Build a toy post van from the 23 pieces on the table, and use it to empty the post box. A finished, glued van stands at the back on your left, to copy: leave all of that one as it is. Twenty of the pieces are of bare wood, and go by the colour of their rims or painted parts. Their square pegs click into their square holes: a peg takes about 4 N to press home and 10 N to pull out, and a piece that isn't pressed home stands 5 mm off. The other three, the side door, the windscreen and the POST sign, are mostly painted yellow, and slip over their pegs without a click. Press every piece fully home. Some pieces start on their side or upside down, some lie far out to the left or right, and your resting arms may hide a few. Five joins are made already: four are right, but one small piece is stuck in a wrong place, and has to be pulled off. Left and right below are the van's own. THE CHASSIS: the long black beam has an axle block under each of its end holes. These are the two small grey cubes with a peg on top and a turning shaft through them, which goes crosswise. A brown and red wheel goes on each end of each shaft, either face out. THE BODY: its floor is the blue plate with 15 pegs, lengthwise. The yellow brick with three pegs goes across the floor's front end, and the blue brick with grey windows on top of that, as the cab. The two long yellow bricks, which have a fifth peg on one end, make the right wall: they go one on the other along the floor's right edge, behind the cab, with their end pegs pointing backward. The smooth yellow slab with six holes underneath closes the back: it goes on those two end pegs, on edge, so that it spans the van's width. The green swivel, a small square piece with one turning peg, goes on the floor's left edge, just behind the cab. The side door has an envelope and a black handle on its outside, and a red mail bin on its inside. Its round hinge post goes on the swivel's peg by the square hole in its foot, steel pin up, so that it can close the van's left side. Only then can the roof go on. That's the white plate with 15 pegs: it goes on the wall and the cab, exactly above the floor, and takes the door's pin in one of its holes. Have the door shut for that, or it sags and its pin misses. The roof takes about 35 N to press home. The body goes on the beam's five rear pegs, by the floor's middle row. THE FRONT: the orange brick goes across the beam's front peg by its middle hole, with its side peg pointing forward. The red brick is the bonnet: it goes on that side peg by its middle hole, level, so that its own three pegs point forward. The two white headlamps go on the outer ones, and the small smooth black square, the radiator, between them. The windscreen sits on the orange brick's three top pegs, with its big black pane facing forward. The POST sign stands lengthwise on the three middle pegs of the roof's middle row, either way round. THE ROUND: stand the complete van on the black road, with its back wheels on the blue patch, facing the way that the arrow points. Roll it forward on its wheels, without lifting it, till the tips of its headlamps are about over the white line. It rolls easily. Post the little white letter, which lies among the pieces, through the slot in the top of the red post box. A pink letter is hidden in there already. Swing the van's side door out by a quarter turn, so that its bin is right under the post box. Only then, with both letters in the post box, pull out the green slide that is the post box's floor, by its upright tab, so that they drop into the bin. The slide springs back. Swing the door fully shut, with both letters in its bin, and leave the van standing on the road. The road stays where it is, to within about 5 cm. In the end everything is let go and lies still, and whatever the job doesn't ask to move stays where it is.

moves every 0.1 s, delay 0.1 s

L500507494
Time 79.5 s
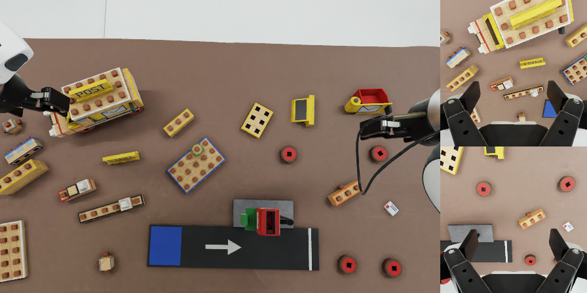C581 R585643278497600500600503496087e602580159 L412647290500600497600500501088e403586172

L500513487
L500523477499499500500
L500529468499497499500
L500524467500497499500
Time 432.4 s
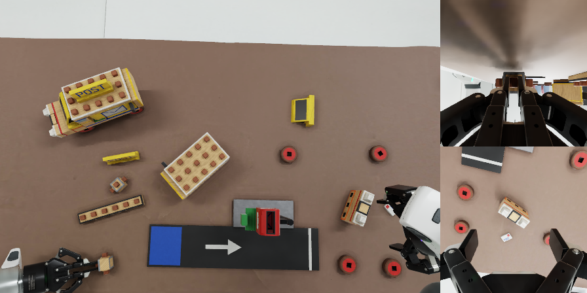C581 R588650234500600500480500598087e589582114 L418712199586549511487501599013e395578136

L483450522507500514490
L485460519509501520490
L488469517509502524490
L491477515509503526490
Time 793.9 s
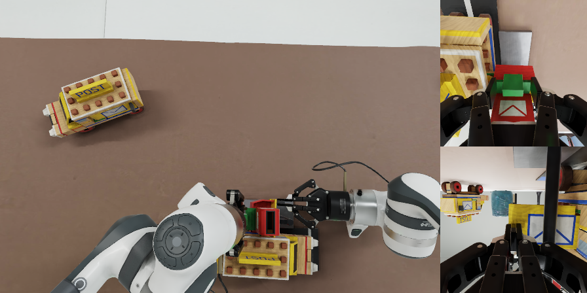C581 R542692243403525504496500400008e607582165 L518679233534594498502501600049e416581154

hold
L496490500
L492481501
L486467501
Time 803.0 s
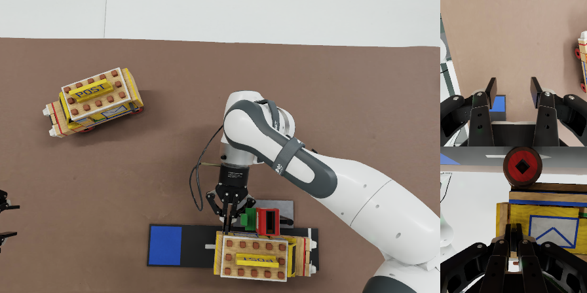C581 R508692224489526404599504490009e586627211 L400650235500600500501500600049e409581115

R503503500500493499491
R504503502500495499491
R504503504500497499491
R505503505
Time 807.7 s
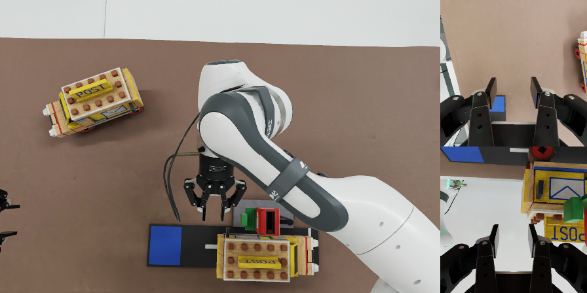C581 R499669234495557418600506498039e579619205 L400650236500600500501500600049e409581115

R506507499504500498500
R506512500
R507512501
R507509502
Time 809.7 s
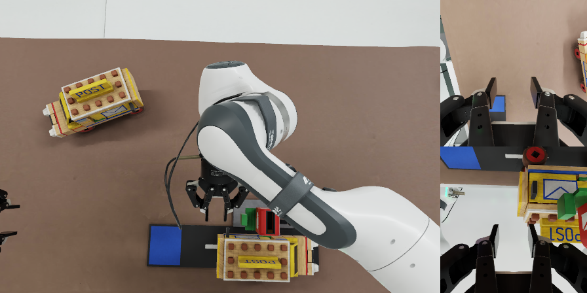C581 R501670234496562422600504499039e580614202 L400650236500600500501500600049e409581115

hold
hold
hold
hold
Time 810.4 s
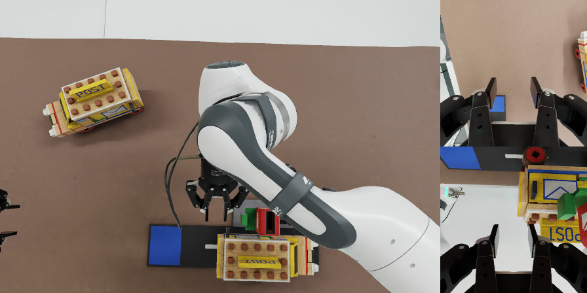C581 R501670234496562422600504499039e580614202 L400650236500600500501500600049e409581115

done
